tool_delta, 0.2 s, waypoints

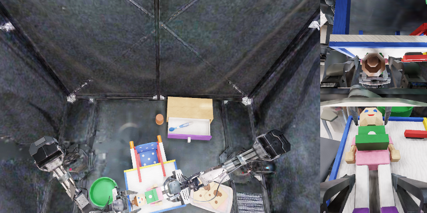R 30 1085 66, -73 66 -19, -25 0 97, 57. L -109 1083 24, 83 51 22, -25 -1 97, 64. Camera 1260, 0 90 43, 100 0 0

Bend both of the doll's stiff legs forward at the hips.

R502498499501501500460 L500499502499500500495
